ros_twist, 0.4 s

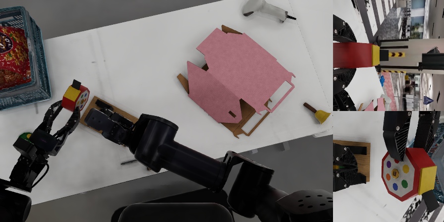R 447 142 90, 59 39 -71, 69 -70 18, 0. L 478 224 159, 74 -65 -15, -66 -75 0, 44. Camera 140 -7 1170, 24 -6 -97, -25 -97 0

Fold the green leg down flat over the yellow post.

right_twist: {linear: {x: 0.033, y: 0.035, z: -0.082}, angular: {x: -0.01, y: 0.00, z: 0.00}}
right_gripper: {position: 0.000}
left_twist: {linear: {x: 0.000, y: 0.000, z: 0.000}, angular: {x: 0.00, y: 0.00, z: 0.00}}
left_gripper: {position: 0.030}
